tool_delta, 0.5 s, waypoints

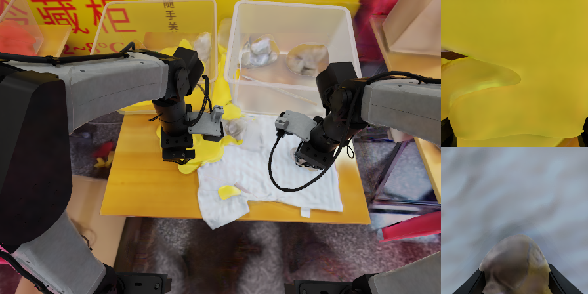R 188 537 248, -15 99 7, 49 2 87, 43. L -104 530 278, -2 100 1, 11 1 -99, 88. Camera 551, -2 89 45, 100 2 0

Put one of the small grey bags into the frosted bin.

R512505452495504499496 L499500448510505502496
